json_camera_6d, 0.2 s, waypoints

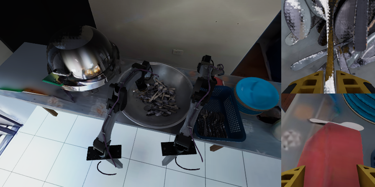R 549 -102 1083, 74 34 58, 7 82 -56, 56. L 6 -38 1072, 5 46 89, 32 83 -45, 10. Camera 961, -2 -54 -84
{"right": {"position": [0.549, -0.102, 1.083], "rotation": [0.671, -0.454, -0.586, 0.067, 0.825, -0.562], "gripper": 0.056}, "left": {"position": [0.006, -0.038, 1.072], "rotation": [0.944, -0.312, 0.104, 0.325, 0.833, -0.448], "gripper": 0.010}}

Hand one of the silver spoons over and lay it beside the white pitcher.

{"right": {"position": [0.549, -0.124, 1.029], "rotation": [0.635, -0.398, -0.662, 0.061, 0.880, -0.470], "gripper": 0.040}, "left": {"position": [0.003, -0.062, 1.042], "rotation": [0.871, -0.468, 0.147, 0.489, 0.807, -0.330], "gripper": 0.000}}
